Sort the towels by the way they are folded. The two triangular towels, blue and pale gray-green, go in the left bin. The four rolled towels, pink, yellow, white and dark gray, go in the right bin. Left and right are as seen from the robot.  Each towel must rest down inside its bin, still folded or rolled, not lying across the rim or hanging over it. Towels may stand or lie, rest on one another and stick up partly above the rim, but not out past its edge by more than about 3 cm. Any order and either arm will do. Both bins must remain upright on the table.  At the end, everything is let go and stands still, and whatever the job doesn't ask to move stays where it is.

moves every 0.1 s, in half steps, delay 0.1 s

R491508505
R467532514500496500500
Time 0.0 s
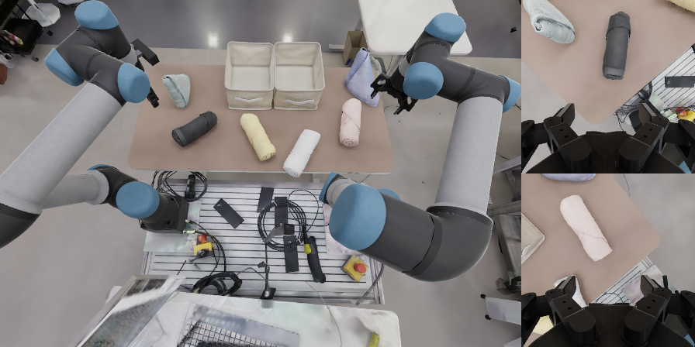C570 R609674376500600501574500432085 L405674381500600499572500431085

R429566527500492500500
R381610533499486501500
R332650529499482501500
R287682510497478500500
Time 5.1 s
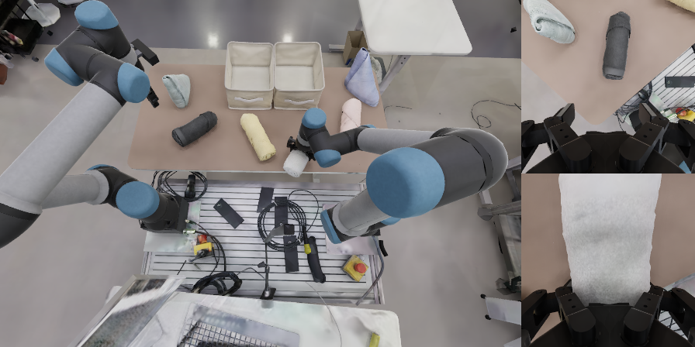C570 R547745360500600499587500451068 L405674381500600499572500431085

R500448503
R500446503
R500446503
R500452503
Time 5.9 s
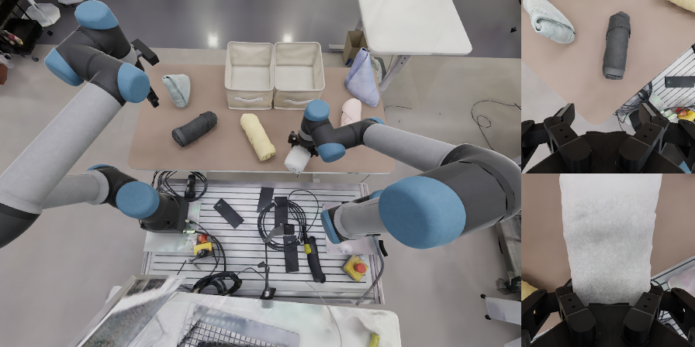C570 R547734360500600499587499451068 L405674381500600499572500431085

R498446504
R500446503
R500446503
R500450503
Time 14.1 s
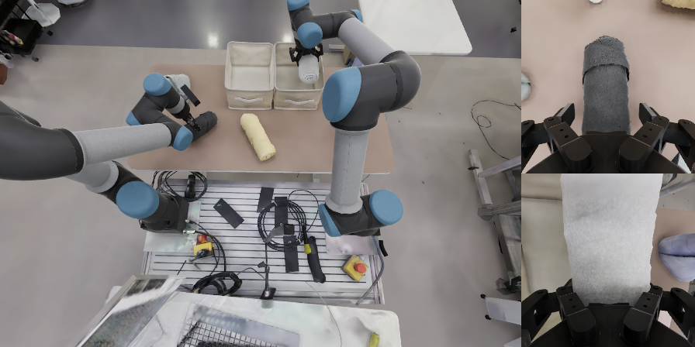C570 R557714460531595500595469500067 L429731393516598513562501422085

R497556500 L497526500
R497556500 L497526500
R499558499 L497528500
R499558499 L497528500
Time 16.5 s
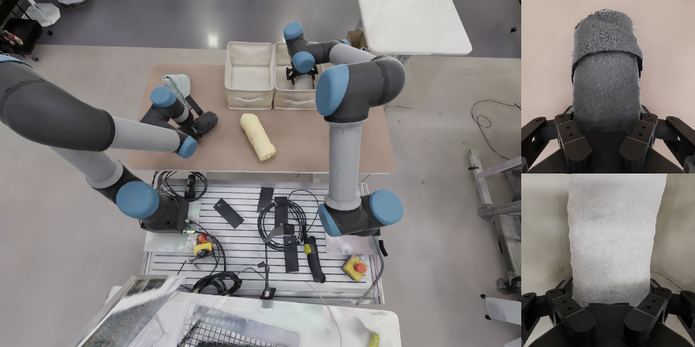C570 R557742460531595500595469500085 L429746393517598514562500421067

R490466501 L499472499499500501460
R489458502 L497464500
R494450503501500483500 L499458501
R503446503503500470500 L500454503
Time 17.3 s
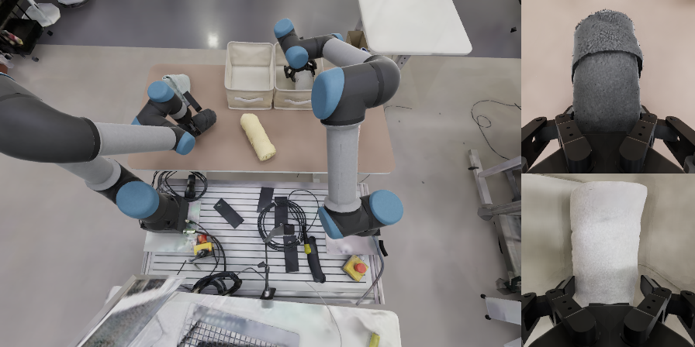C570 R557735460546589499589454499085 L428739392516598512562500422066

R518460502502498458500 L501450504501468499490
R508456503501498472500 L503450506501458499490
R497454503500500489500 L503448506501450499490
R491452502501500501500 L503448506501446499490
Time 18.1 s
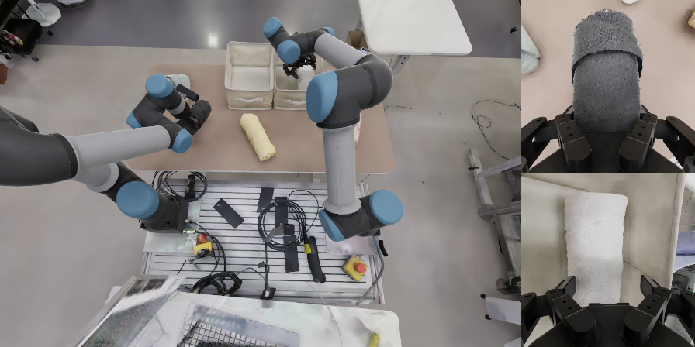C570 R558727460559581499581441500085 L428729392510598517585500447067

R483444502501500540500 L501450504501442499490
R483444502502500541500 L501448504501442499490
R483444502502500541500 L501448504501442499490
R484444501502500541500 L501448504501440499490
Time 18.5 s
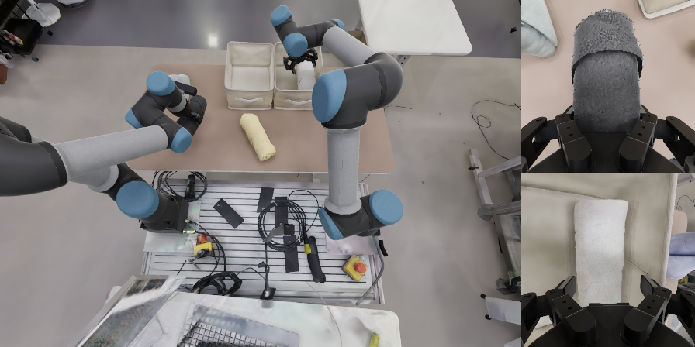C570 R555721460545589499589455500085 L428724393506598519595501469067

R489448502501500537500 L503454503501448499490
R493452501503500533500 L503458503501454499490
R499462501502500523500 L503468503501468499490
R501472501502500514500 L503478503501480499490
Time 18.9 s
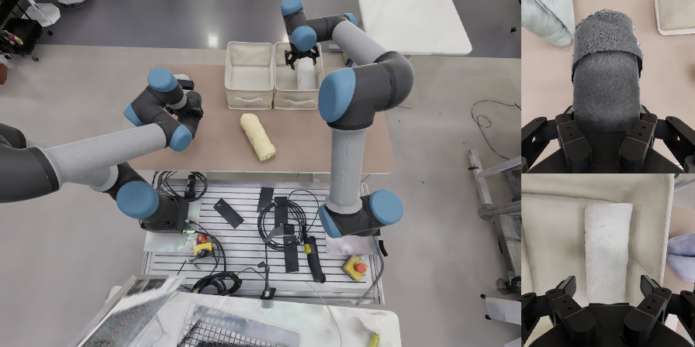C570 R553717460531595499595469500085 L428719393501598520600501491066

R501480501502500509500 L503484503501490499490
R504484502 L503488503
R504486502 L503490503
R504488502 L503490503
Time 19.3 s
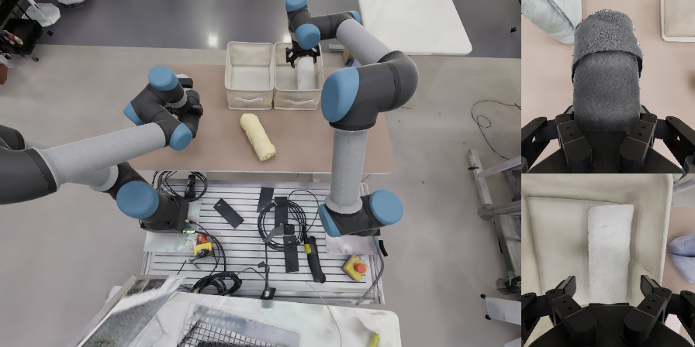C570 R553715460527596500596473500085 L428718393500598520600501497066

R504488502 L503492503
R503492500 L501494501
R503494500
R500498500
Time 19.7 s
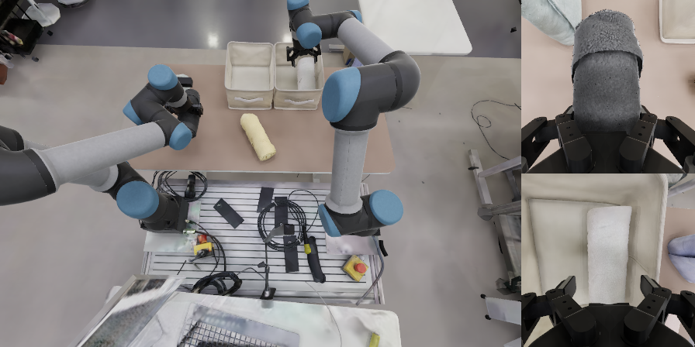C570 R553714460526597500597474500085 L428716393500598521600500498066

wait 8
R503502500
R518498502496496501500
R541492506493490504500
R569486510491484508500
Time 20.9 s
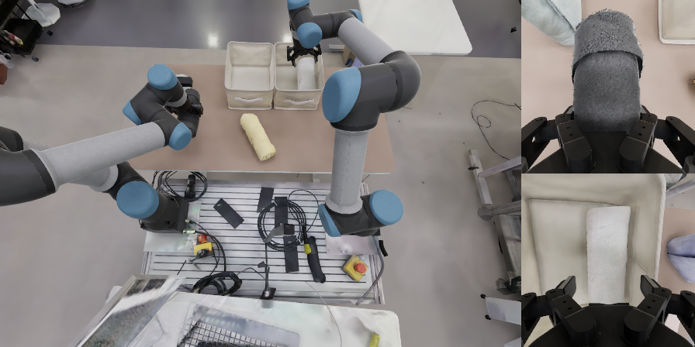C570 R554713460526597500597474500085 L428716393500598521600500497067

R598476516490476509500
R624468517488470514500
R647462515488464516500
R667456510489460518500
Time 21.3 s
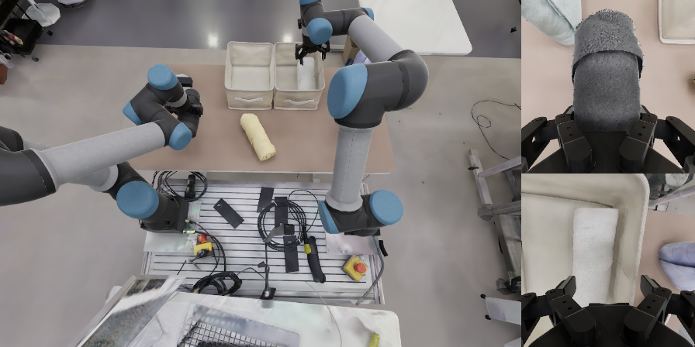C570 R564711462523597498597478510085 L428716393500598521600500497067

R681452505489456521500
R690450500492454521500
R694448493492452521500
R693448486495450521500
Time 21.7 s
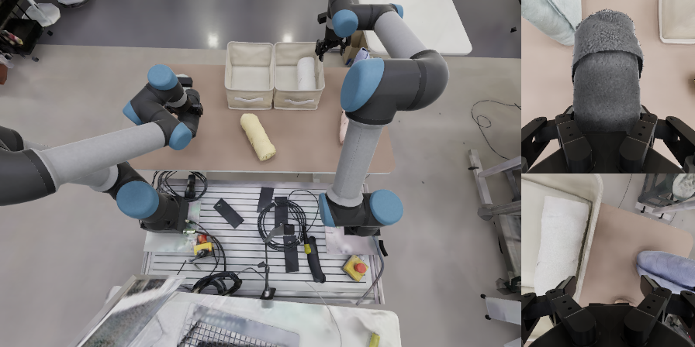C570 R585706463515599496595486528085 L428716393500598521600500497067

R688448480498450521500
R681450475499452520500
R667452472502454517500
R650458471504460516500
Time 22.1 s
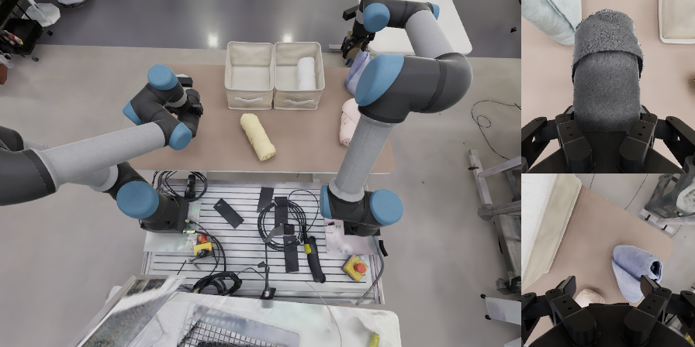C570 R607701462507600497588495547085 L428716393500598521600500497067

R627462470504464513500
R603468473505472512500
R576476479504480507500
R549484485503486506500
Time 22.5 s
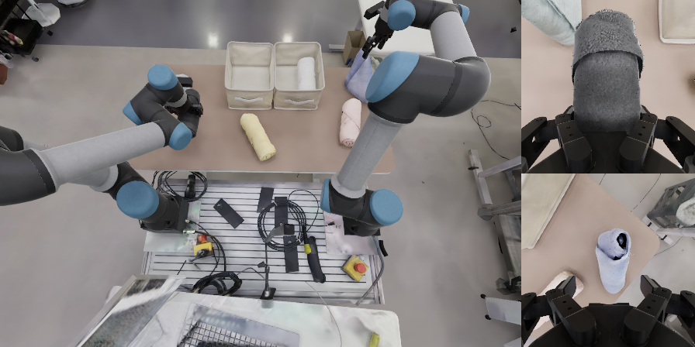C570 R623697459502600499580499560085 L428716393500598521600500497067

R529488490503492503500
R515492492
R509494495
R504496496
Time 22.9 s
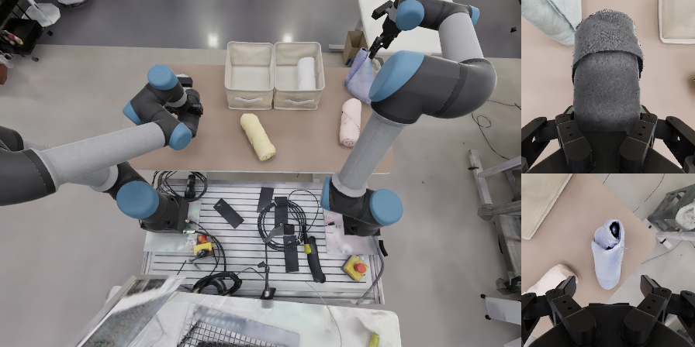C570 R627695458500600499577500564085 L428716393500598521600500497067

R503496497
R503496497
R501496499
hold
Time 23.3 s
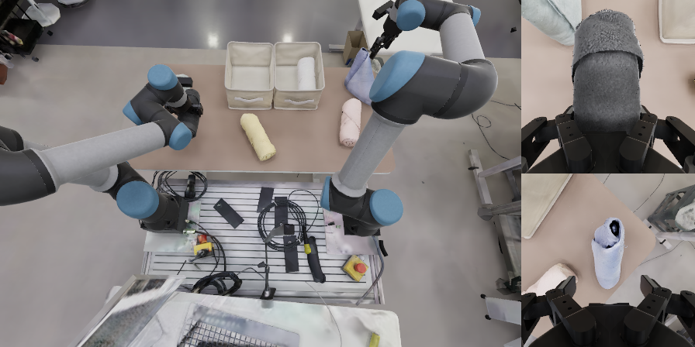C570 R628695457500600500577500564085 L428716393500598521600500497067

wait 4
L504498504
L515490516
L537480534
L560466556
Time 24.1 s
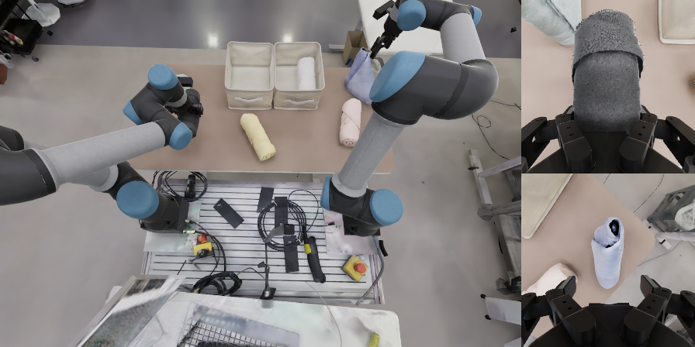C570 R628695457500600500577500564085 L429716393500598521600500498067

L589454579
L616444600
L642438619
L664436635
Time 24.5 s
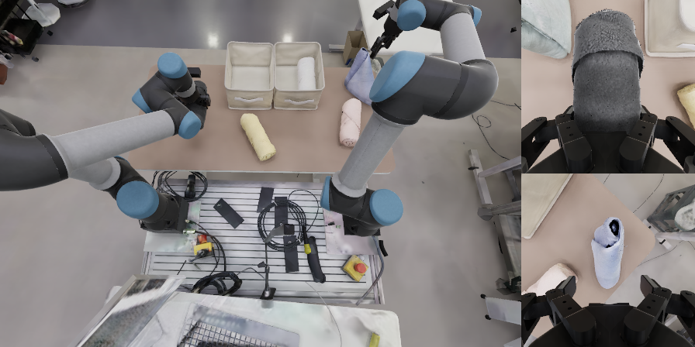C570 R628695457500600500577500564085 L438711402500598521600500498067

L686438647
L704444655
L660460619
L670468621501498501490
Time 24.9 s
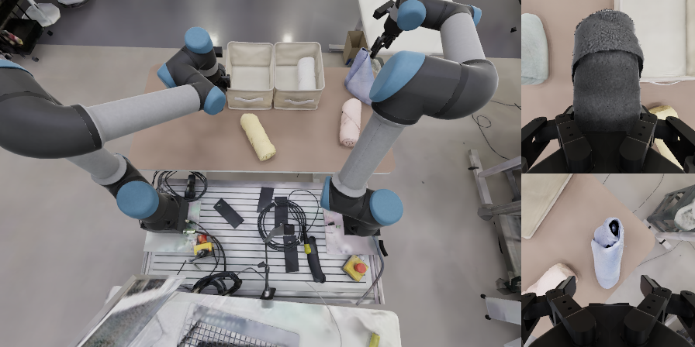C570 R628695457500600500577500564085 L459704419500598521600500498067

L682476621
L702484629
L721494634
L674500604
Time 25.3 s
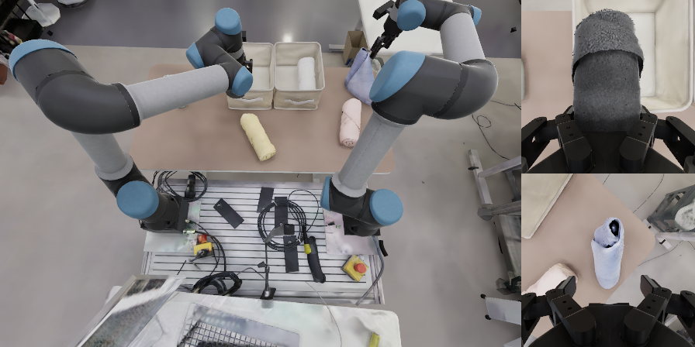C570 R628695457500600500577500564085 L480701434500598521600500498067

L674510598
L676520591
L683530590
L687538586500498500490
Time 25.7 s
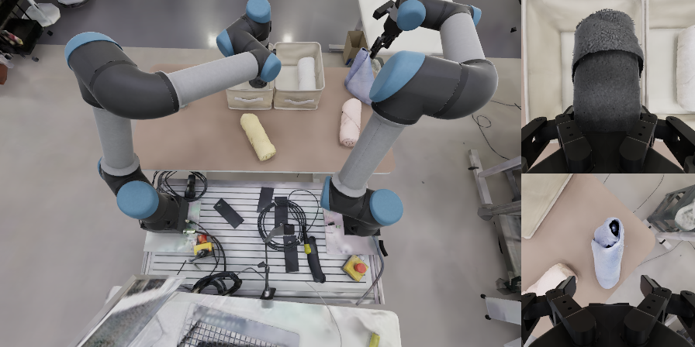C570 R628695457500600500577500564085 L502701446500598521600501499067

L681546576
L666550565
L646550553
L623548542
